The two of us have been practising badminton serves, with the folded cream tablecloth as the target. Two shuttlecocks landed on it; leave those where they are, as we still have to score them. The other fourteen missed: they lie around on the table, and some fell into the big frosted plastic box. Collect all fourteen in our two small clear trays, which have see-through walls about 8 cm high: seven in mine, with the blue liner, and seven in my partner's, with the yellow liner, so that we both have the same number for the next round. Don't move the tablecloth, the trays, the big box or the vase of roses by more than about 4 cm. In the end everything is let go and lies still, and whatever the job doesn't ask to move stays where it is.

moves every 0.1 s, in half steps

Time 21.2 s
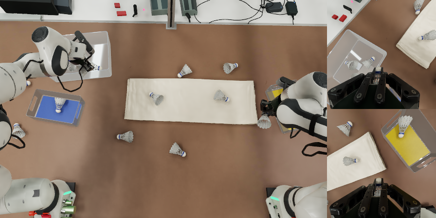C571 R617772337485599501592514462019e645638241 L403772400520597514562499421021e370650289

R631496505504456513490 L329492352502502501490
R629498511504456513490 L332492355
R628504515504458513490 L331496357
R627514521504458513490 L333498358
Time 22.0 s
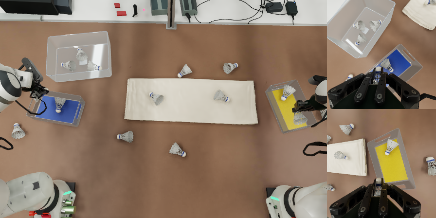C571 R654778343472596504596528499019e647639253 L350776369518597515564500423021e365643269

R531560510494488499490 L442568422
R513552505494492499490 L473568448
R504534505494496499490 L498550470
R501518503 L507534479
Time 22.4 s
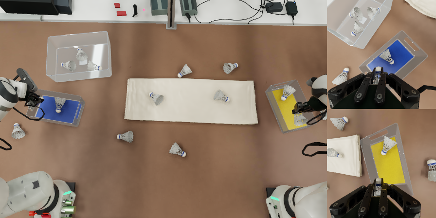C571 R657785344473596500596527502019e642641264 L343785363518597515564500423021e363643271

R498506504 L509518482
R496498503 L510506485
R496496500 L512502486
R494496499 L512502486
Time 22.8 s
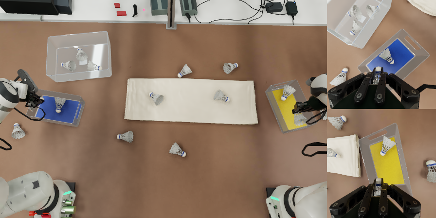C571 R657786344474596500596526502019e641641266 L344786363518597515563500422021e362644272

R495496497 L510502485
R495496497 L507502486
R495496497 L504498488
R495496497 L501496494
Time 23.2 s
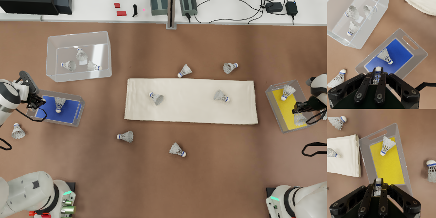C571 R657786344473596500596527502019e641641266 L345787362519597514561500421020e362644272

R495496497 L498494495
R496498498 L496494498
L498496499
hold
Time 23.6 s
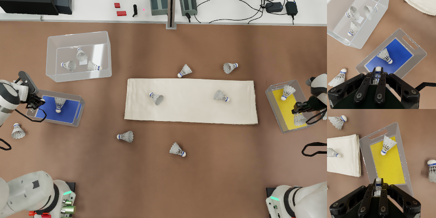C571 R657786344473596499596527502019e641641266 L345786361519597515562500421020e363643271

hold
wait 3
R499518502 L500522500
R498540504 L502544501
R499570502 L502574501
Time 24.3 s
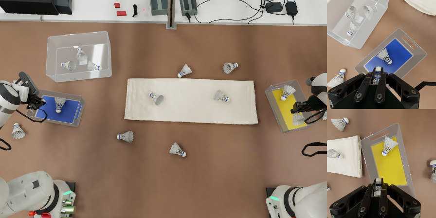C571 R655787345470595501595530501019e640642267 L345788361519597515562500421020e362644272

R505598498 L501598503
R514604498497498492490 L497600505
R524600501497496489490 L496594507
R528582503498496487490 L495574513
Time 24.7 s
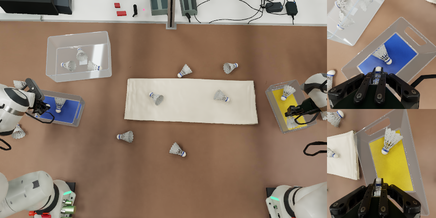C571 R653798344468595500595532501019e636646277 L346800358519597515562500421020e359647281

R527566505499498488490 L494556520
R524546506498498490490 L492536523
R522532505500500491490 L493522521
R522522505500500491490 L493514521
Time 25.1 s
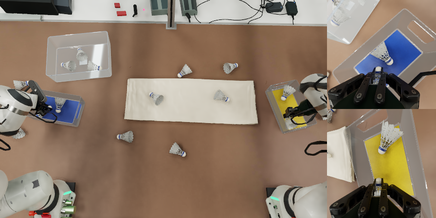C571 R654803344469595499595531501019e633649283 L346804359519597514562499421020e357649285

R521518504502500492490 L494510520
R519516503502498492519 L495510518502498501517
R519516503502498492519 L496510516500498500517
R516516499501498494519 L497510514500498500517
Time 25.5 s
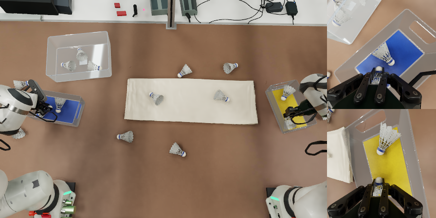C571 R655803345471596500596529502031e633649284 L345805360519597515562500422032e357650286

R510512498500498496511 L497510510500498500510
R505508498 L499506506
R502504501
R504486502 L497478496
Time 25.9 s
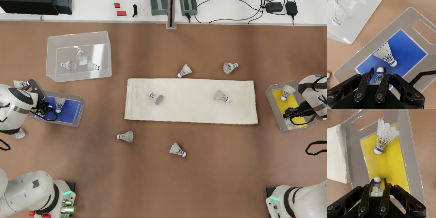C571 R656805344473596499596527503038e633650285 L345806361519597515563500422037e356651287

R507472504 L495454493
R511442501 L493408492
R515416497 L495364488
R513384496 L525342504496504500500
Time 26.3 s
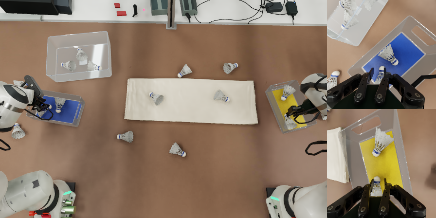C571 R661801346476597499597524504038e635648281 L343797364518597516562501421037e358648282

R505360494500502504500 L554336517495510502500
R516362495502500501500 L595364547489522508510
R530374498503496495500 L621394570485534512510
R557402503504490484524 L634434593480542517508
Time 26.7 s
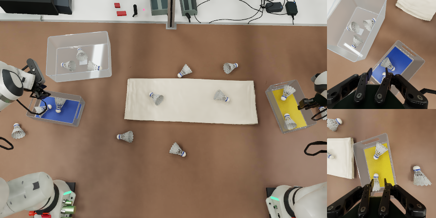C571 R668783349481598502598519507039e641642268 L356776373516598512550502413048e365644273

R580428506503488477524 L637464605477546517500
R600456512501484471522 L629490615475548518500
R618478517502484467513 L623506623473548517500
R627502521502484462500 L617520629471548516500
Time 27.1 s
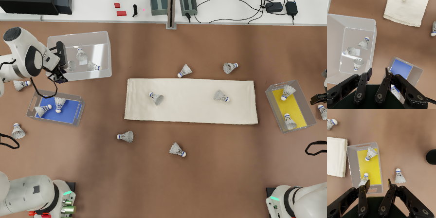C571 R682775353495600505599504516062e644641264 L379771390510600500524497403048e367649285

R634522525501482460500 L615526635472548515500
R622548521498480461500 L611538637472548515500
R610568519495482461500 L607546637472546515500
R576556510494486472500 L568540603477532513500
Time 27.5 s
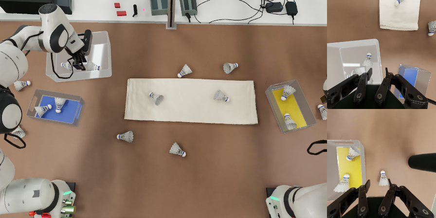C571 R699781357512599508596487524062e642644273 L399776407504599486499486401048e370664307

R553560507492490480500 L550554594484524510500
R535562507494492486500 L537562585488520510500
R524554506497496492500 L519562562490516511500
R519548503498498495500 L509562543493510510500
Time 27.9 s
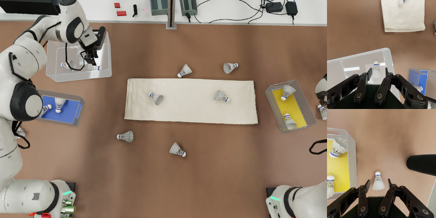C571 R704790357519598506594480528062e639649283 L408786417502598481490482402048e374681320

R512530502 L496540525494506511500
R510512503 L485516512496504512500
R505500503 L477494506496504512500
R503496504 L477484501496504512500
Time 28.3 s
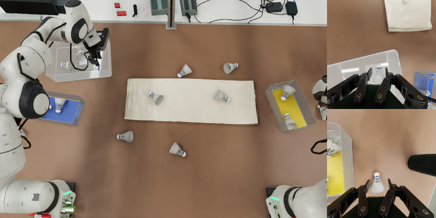C571 R705793358520598505594479528062e639651287 L409791420503598480489481403048e376688324

R501494503 L479482498498504512500
R500496500 L479486496498504512500
L484492496497502510500
L488496496499500506500
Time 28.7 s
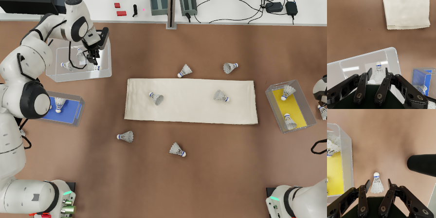C571 R705793358520598506594479528062e639651287 L407789420499598479488479403048e376688324

L492500498
L495502497
hold
hold
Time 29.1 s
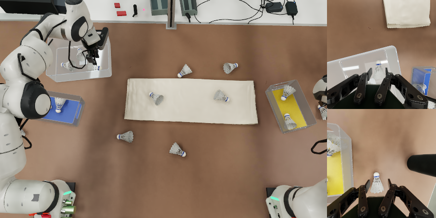C571 R705793358520598506594479528062e639651287 L406789420498598479488479403048e377688324

hold
hold
hold
hold
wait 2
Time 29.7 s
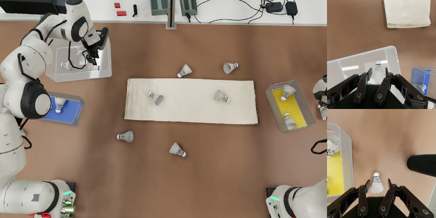C571 R705793358520598506594479528062e639651287 L406790420497598479489479403048e377688324

hold
hold
L502496501
L502496501
L502496501
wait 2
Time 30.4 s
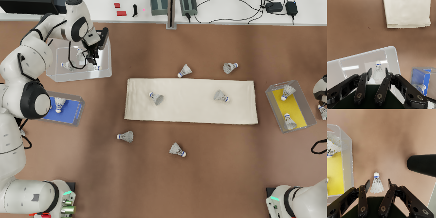C571 R705792358520598506594479528062e639651287 L406789420497598479489479403048e377687323

hold
hold
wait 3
R498516499 L501520498
R498534499 L500540496
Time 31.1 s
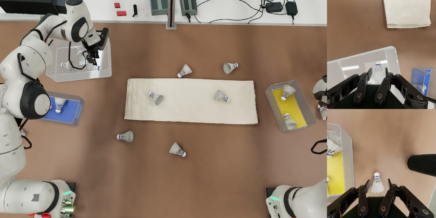C571 R704793357519598506594480528062e639651287 L406790419498598480489479403048e377687323

R498554499 L500564496
R504570500 L498582495
R512574504501502494500 L497582501
R517574507499500493500 L495578504
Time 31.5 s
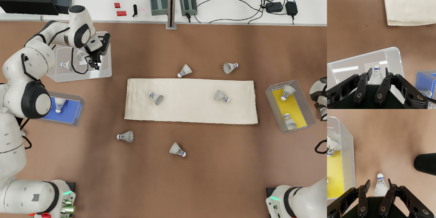C571 R702800356517598506594482528062e640653290 L407799417498598479489479403048e376689324

R519564508500500491500 L495562509
R519554512502500492500 L494550511
R519538515502500492500 L494532511
R518526516501500494500 L494520512
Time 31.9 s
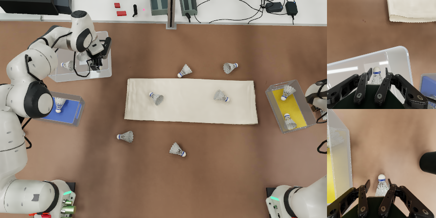C571 R702805355518598505594482528062e641656294 L407805417499598479489479403048e376692325

R520518517501500494500 L494512512
R518514518 L494510512
R518516516503500495460 L494512512501500503460
R518518514501498494460 L494514512501500503460
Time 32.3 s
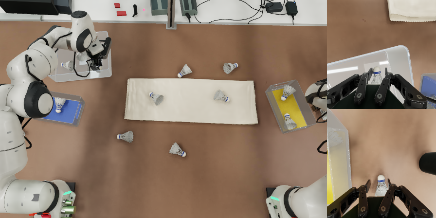C571 R703806356518598505594481528055e641657294 L407806417498598479489479403040e376692325

R516518513500498496460 L496514512501500503460
R511516508500498496460 L501512512500500500465
R507510508501500498460 L502508513500500500475
R506506505501500498469 L502506513500500500480
